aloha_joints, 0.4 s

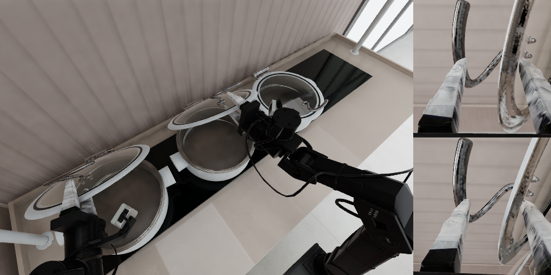R joints 11 99 -80 -25 -9 88, 518 -266 355, 100 3 -3, -3 -2 -100, 54. L joints -24 101 -78 -29 13 91, 496 163 356, 98 -19 -1, -1 0 -100, 54. Camera 239 2 768, 45 -30 -84, -55 -83 0
[-0.421, 1.761, -1.368, -0.505, 0.226, 1.591, 0.53, 0.186, 1.736, -1.404, -0.438, -0.160, 1.537, 0.54]

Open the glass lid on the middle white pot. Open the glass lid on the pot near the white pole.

[-0.362, 1.851, -1.650, -0.544, 0.125, 1.603, 0.49, 0.139, 1.858, -1.687, -0.449, -0.074, 1.543, 0.53]
